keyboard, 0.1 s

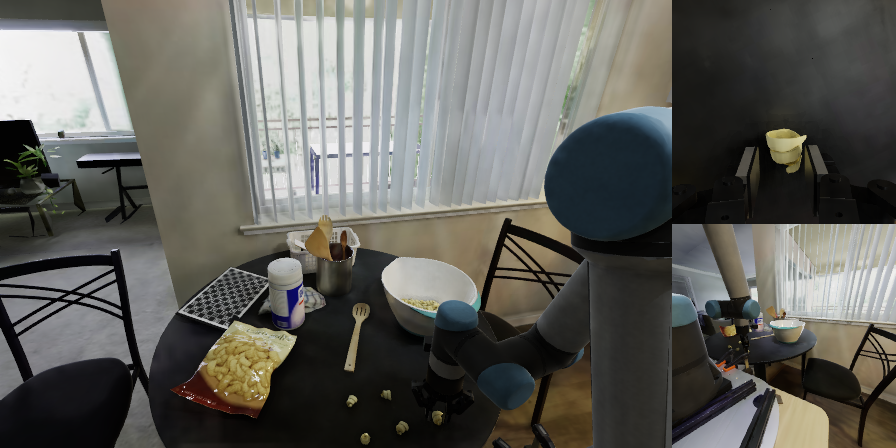R 234 711 502, 0 100 0, 97 0 -22, 27. Camera 744, 0 41 91, 100 0 0

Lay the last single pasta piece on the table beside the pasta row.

> r2
